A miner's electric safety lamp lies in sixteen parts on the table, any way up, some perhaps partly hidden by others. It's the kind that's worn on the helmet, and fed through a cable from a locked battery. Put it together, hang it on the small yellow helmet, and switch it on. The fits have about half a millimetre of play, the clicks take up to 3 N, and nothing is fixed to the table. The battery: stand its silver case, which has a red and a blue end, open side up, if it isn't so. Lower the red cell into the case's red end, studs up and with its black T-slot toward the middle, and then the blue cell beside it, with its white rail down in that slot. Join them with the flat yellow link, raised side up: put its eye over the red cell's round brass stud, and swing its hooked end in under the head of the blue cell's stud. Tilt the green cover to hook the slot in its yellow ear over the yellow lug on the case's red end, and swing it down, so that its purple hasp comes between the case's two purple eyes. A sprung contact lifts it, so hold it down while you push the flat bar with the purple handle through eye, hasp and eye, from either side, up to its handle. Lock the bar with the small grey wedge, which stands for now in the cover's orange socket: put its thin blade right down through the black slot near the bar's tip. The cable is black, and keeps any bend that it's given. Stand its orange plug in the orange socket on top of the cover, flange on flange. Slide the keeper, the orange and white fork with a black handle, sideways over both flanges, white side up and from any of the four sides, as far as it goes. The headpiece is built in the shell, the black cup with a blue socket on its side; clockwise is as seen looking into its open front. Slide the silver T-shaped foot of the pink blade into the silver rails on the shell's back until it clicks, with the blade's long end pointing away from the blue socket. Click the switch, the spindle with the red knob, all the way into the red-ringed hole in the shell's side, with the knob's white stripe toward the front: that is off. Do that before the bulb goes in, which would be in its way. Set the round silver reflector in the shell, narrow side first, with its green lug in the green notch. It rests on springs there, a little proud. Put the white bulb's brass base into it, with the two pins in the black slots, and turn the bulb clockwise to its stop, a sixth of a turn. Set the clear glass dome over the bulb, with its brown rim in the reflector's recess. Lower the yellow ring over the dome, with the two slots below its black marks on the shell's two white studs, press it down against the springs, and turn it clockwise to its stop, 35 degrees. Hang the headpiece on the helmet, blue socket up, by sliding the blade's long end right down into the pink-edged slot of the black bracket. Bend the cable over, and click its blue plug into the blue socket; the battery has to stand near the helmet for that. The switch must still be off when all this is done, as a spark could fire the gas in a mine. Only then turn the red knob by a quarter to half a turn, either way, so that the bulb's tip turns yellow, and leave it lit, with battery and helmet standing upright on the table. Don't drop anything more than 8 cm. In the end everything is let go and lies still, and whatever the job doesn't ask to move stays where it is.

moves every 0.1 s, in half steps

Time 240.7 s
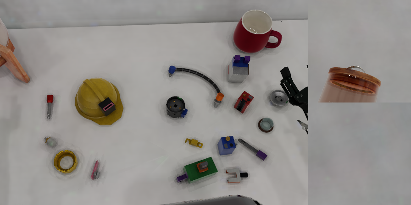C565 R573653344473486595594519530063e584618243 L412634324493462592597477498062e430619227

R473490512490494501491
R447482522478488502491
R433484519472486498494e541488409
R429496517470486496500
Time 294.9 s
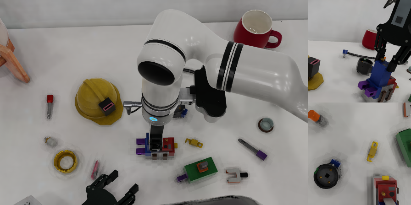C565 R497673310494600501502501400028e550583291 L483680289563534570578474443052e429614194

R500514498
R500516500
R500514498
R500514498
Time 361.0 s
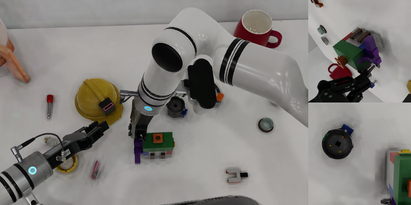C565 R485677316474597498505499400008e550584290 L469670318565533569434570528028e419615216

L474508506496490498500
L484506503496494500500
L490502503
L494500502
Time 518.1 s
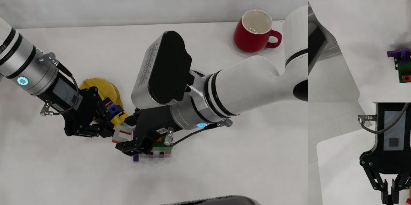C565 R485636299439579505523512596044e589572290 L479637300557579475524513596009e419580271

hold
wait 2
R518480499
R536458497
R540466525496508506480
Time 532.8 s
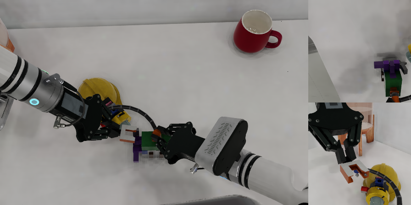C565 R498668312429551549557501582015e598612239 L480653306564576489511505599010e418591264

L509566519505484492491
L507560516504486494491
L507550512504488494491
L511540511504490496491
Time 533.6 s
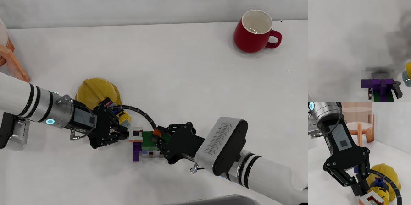C565 R498668312429551549557501582015e598612239 L483668311569572500500500600010e421599259

L512516503
L508510499
L508510499
L510510499
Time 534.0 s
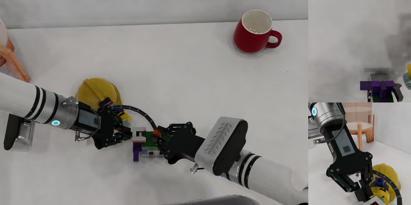C565 R498668312429551549557501582015e598612239 L485671311569572500499500600010e423600260

L512512499
L512512499
L508508499
L504502500
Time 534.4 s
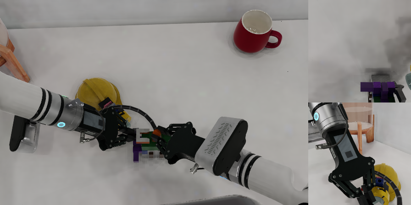C565 R498668312429551549557501582015e598612239 L486672311569572500499501600010e424601260

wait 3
L504502500
L504502498500498500491
L504502498
L502504496
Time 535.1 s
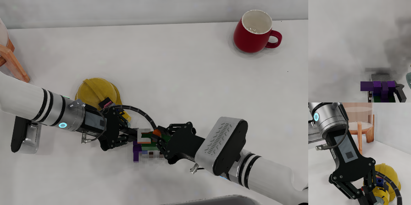C565 R498668312429551549557501582015e598612239 L487672311569572501498500600010e424601259

L502502498
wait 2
L502500500
L504500500
L506500500
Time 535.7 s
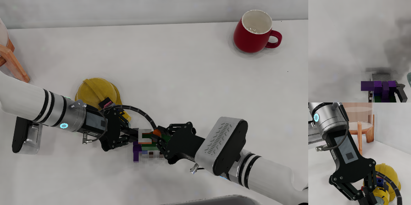C565 R498668312429551549557501582015e598612239 L488672311569572501498500600010e424601259

L506500500
L506500500
L506500502
L506500500
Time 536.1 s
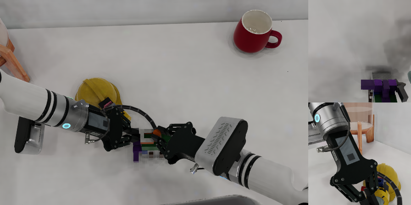C565 R498668312429551549557501582015e598612239 L489673311569572501498500600010e425602259

L508500499
L510498501
L510498501
L512498501
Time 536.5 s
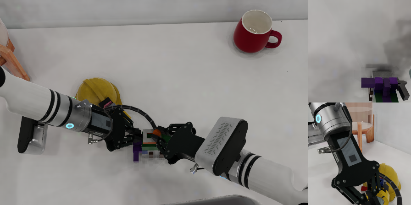C565 R498668312429551549557501582015e598612239 L490672311569572501498501600010e425602259

L514500501
L514500501
L512500501
L512500501
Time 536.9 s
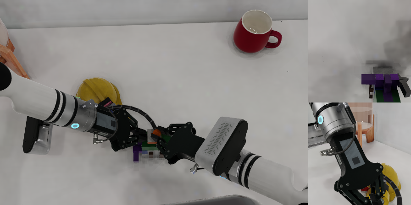C565 R498668312429551549557501582015e598612239 L493673311569572501498501600010e426602259

L510500501
L508498501
L506498502
L506500502
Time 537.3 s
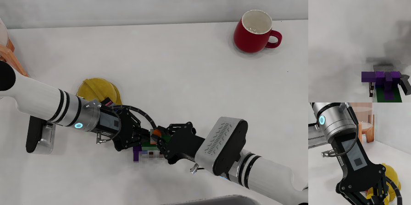C565 R498668312429551549557501582015e598612239 L494673311569572501498501600010e427602260

L504500500
hold
hold
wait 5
L504500500500500498514
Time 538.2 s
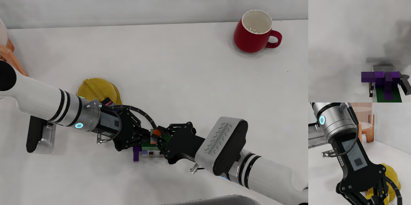C565 R498668312429551549557501582015e598612239 L494673311569573501498500600010e427602260

L504500500500500498508
L502498500500500500505
hold
hold
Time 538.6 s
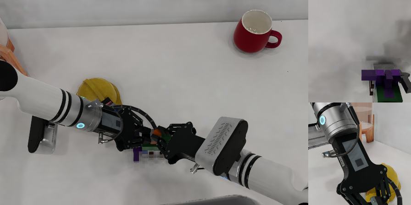C565 R498668312429551549557501582015e598612239 L495672311569572501498500600017e427602259

hold
L482480499
L464460501
L457458509498490506500
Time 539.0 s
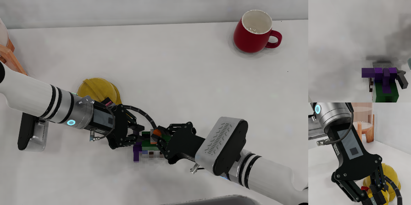C565 R498668312429551549557501582015e598612239 L490667311568573501497501600017e424601259

L457466513495480514500
L465480515496476520517
L469490516496474522517
L475494518496474522511
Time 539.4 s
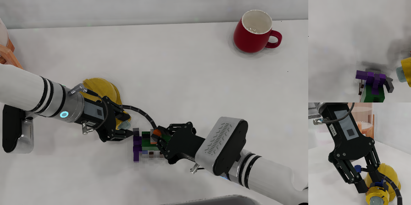C565 R498668312429551549557501582015e598612239 L484664314557582509477505597032e419599258

L475496518494474523500
L479494518494474523500
L479494520496474522500
L479492520496476522500
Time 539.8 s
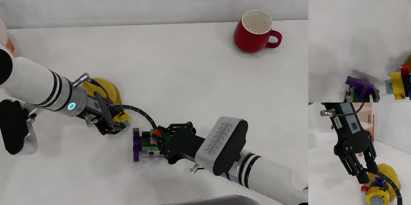C565 R498668312429551549557501582015e598612239 L479664317540590514456505590033e420596261

L479492518494474523500
L481492519494474523500
L483492517494476523500
L485494515496478520500
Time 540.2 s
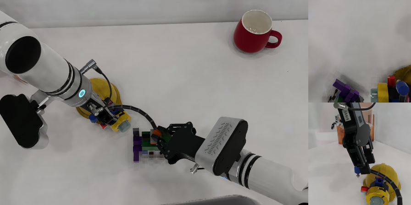C565 R498668312429551549557501582015e598612239 L474662321522596516439501579033e424592267

L487494513495480516500
L489496511495484514500
L496498506499492508500
L498498506499492508500
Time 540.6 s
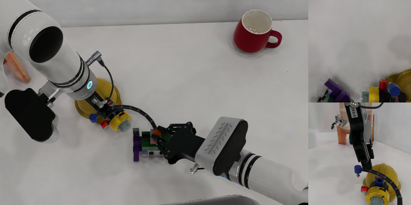C565 R498668312429551549557501582015e598612239 L471662323512598515430498572033e429589271

L492498507497486510500
L493494511497486512500
L492496507497488510500
L498498504498494504500
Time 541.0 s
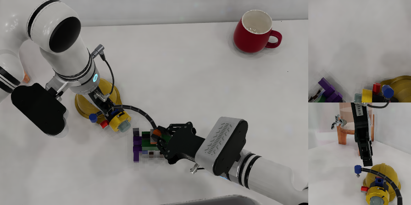C565 R498668312429551549557501582015e598612239 L469662324504599513424494565033e433587274

hold
hold
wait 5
L498502496
L494506494500502498500
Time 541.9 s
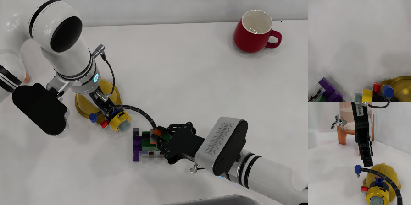C565 R498668312429551549557501582015e598612239 L470662324504599513425495565033e433587274

L491508493
L489508493
L489508493498502498500
L488506495
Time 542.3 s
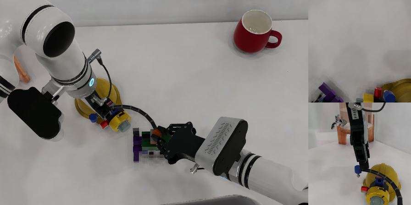C565 R498668312429551549557501582015e598612239 L468663323506599512426496567033e431588272

L488506495
L489508493500500498500
L491508493
L489508493
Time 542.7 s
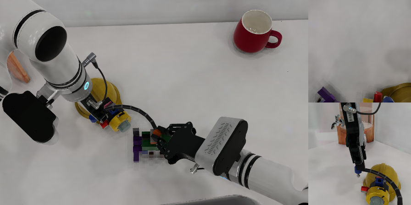C565 R498668312429551549557501582015e598612239 L467664322507599512426497567033e429589271

L492510495500502498500
L492510495
L492510495
L494512496498500498500
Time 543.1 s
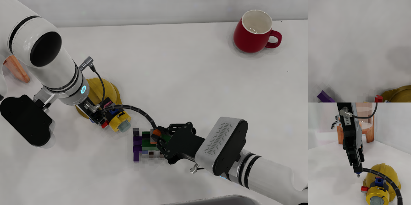C565 R498668312429551549557501582015e598612239 L466666321508599512426498568033e428591270

L494512496
L496512496
L498514498
L498514498
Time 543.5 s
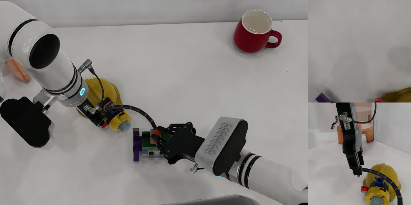C565 R498668312429551549557501582015e598612239 L465668321509599511426499567033e428591269

L498514498
L498516500
L498512500
L498506498
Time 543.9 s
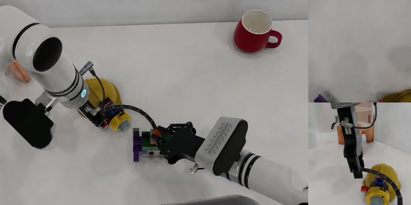C565 R498668312429551549557501582015e598612239 L466670321509599511426499567033e429592269

L498504498
L498502498500500500474
L498502498500500500474
L498502498500500500484
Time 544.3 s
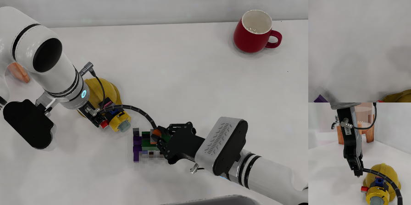C565 R498668312429551549557501582015e598612239 L466671321509599511426499567015e428592269

L498502498500500500492
L498500498500500500492
L498500500500500500492
hold
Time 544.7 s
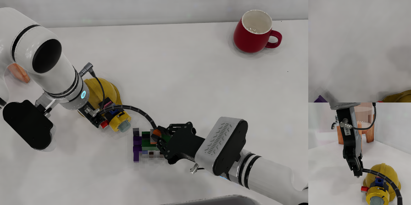C565 R498668312429551549557501582015e598612239 L465671321509599511426499567015e429592269

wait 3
L509494507500504502490
L519486515502508504490
L532486520504510504490
L536492519502512502490
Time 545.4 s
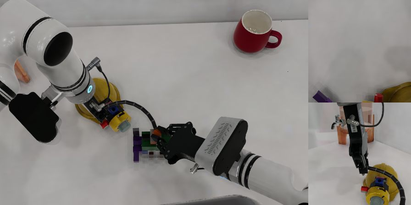C565 R498668312429551549557501582015e598612239 L468669324507599512430496571015e432590271

L525496512502508500490
L523498510502506500490
L523500510500506502490
L523500510502506502490
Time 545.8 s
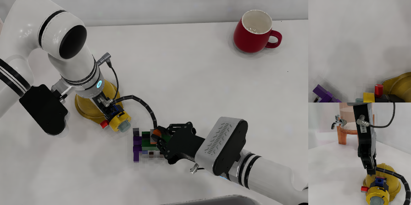C565 R498668312429551549557501582015e598612239 L471669326506599513433494574015e436589273

L521498508502506500490
L514500505
L514500505500504500490
L517502507
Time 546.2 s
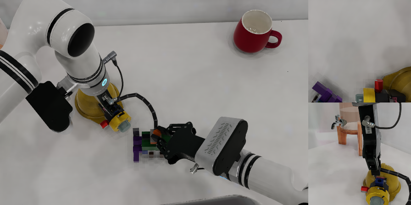C565 R498668312429551549557501582015e598612239 L473669328506599513434493575015e438588274

L519504507502506500490
L514502503
L508502499
L506500500
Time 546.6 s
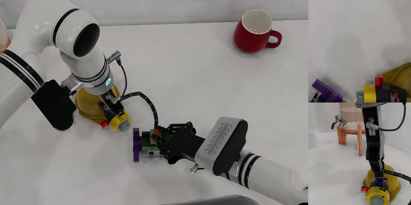C565 R498668312429551549557501582015e598612239 L475669328506599514436493576015e439588275

L506500500
L506500500
L506500500
L504500500
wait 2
L504502498502500498490
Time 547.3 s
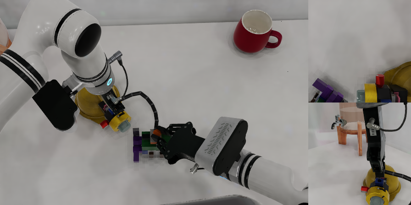C565 R498668312429551549557501582015e598612239 L475670328506599514436493577015e439588275

L504504498502500496490
L500504498502500496490
L498504500
L498504500
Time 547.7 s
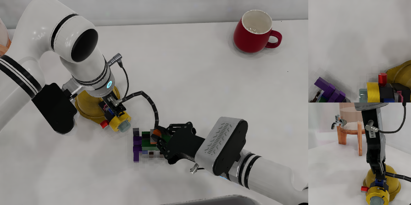C565 R498668312429551549557501582015e598612239 L476670328508598515437493577015e438589274

L496504500502498498490
L496506500
L496506500
L496508502
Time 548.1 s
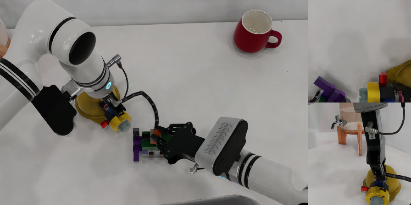C565 R498668312429551549557501582015e598612239 L476671328509598516436494577015e437590273

L496510500
L500500500
hold
hold
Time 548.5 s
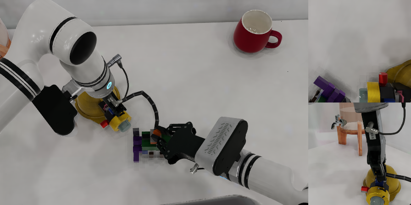C565 R498668312429551549557501582015e598612239 L476671328509598516436493577015e438590273

hold
hold
L498500500
L498498500
L496498500
L494498500
L494498500
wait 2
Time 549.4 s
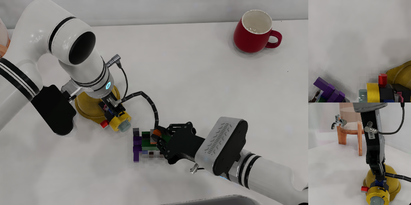C565 R498668312429551549557501582015e598612239 L476671328509598516436493576015e437590273

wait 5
L500502502
L500504502500500502490
L500506500
L502506500
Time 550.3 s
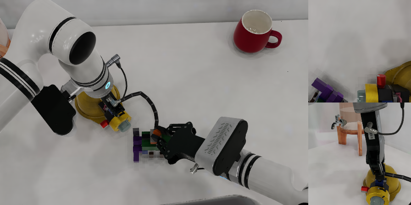C565 R498668312429551549557501582015e598612239 L475671329508598516436493576015e438590273

L502508500
L500510500
L500512500
L500514500
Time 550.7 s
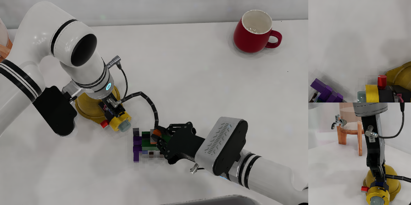C565 R498668312429551549557501582015e598612239 L476673329508598516436493576015e438590273

L500512500
L498510498
L498510498
L498510500
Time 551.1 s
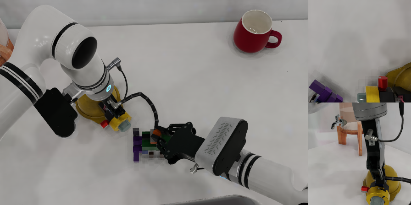C565 R498668312429551549557501582015e598612239 L475674329509598516436493576015e438591273

L498508500
L500508498
L500506498
L500500500
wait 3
R500500500500500500514 L500500500500500500517
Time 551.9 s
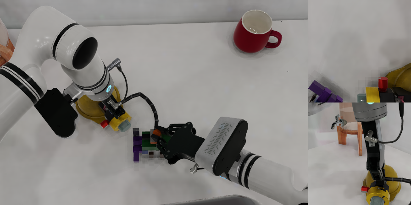C565 R498668312429551549557501582016e598612239 L475675329508598516436493576016e438591273

R500500500500500500510 L500500500500500500517
R500500500500500500507 L500500500500500500513
hold
hold
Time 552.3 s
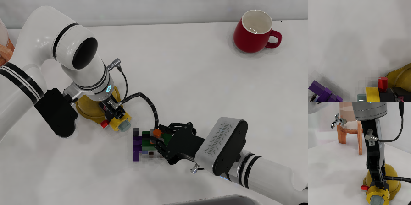C565 R499669312429551548557501582025e599612238 L475675329508598516436493576031e438591273

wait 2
R515486489 L498486496
R532472478 L498470494
R550472470 L487474489497500486500
R558476468 L479484484496498472500
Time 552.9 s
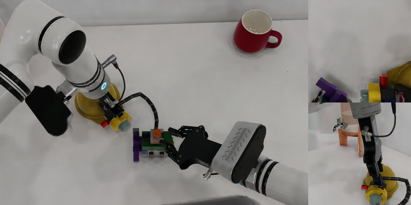C565 R505663308429550549557501582025e605607235 L475670327515598515436498577031e434591272

R564480473 L462498481494494468500
R558484478 L468502480494496470500
R541492487 L477504488495496480500
R518498495 L481514487495496480500
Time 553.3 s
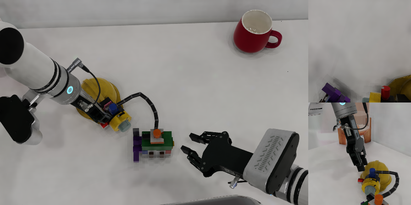C565 R514660304429551549557501582025e613599234 L470670324532594512436513576031e424594266

R504500500 L483518489496496478500
L479522486495496482500
L487518491497498488500
L492516495499496490500
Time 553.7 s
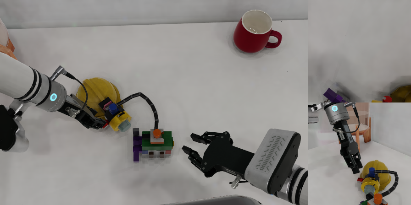C565 R515660304429551549557501582025e614598234 L467674322542590510437521575031e421596263

L494514496499498492500
L496514494498498494500
L498512496498498494500
L498512496499500492500
